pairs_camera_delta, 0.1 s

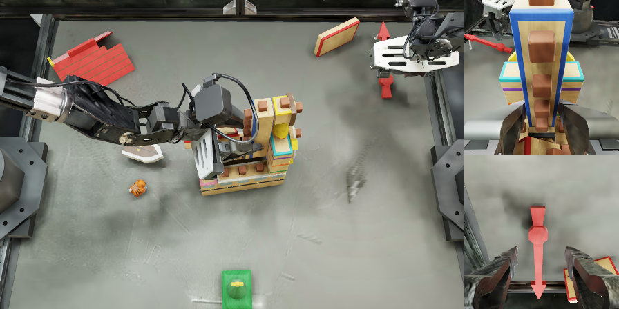R 322 -163 899, -2 7 100, -100 2 -2, 49. L 38 -31 771, 89 5 45, 14 91 -38, 31. Camera 839, 0 -38 -92

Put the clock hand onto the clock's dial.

R: position x=+5 y=+1 z=+9 rotation rx=-0.1 ry=+0.7 rz=-0.3 grip=+1 | L: position x=+0 y=+0 z=+0 grip=-31
